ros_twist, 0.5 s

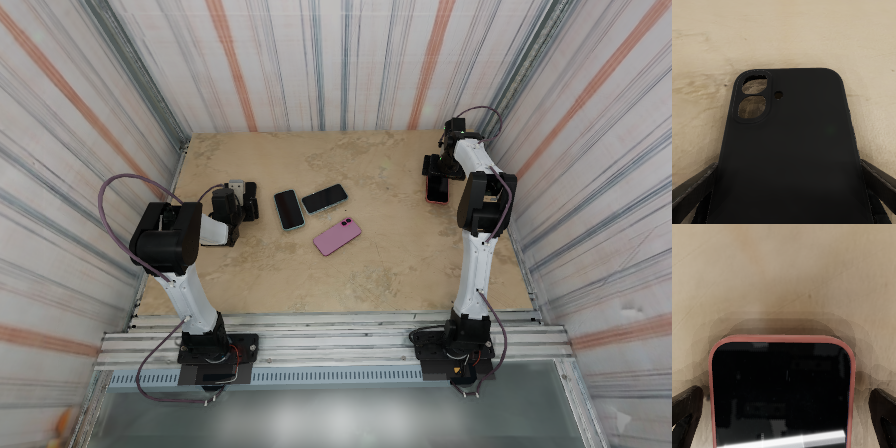R 553 -367 18, 31 -7 -95, -21 -98 1, 92. L 456 304 13, 83 2 -55, 2 -100 0, 75. Camera -114 -2 849, 50 0 -87, -1 -100 0

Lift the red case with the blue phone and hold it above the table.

right_twist: {linear: {x: 0.000, y: 0.000, z: 0.000}, angular: {x: 0.00, y: 0.00, z: 0.00}}
right_gripper: {position: 0.093}
left_twist: {linear: {x: 0.000, y: 0.000, z: 0.000}, angular: {x: 0.00, y: 0.00, z: 0.00}}
left_gripper: {position: 0.055}
